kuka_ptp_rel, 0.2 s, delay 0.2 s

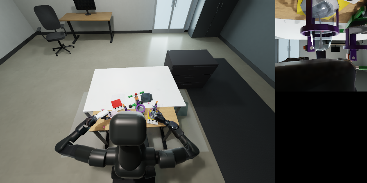R joints -20 -52 31 -4 -125 8 -40, 446 -205 139, 91 23 -34, -25 97 0, 64, tips -55 80 168, -60 161 179, -50 91 113, -69 94 108, -86 95 101. L joints -23 69 -28 -21 -6 8 -18, 379 242 136, -12 -46 -88, 89 -44 11, 5, tips -4 123 149, -3 155 158, 16 107 102, 27 112 103, 43 113 105. Camera -95 -35 1141, 63 1 -78, 2 -100 0

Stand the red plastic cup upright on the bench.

R: GRIP(62.1)
L: PTP_REL {A1 1.91, A2 0.03, A3 -0.43, A4 -2.60, A5 6.30, A6 0.01, A7 3.15}
L: GRIP(2.0)
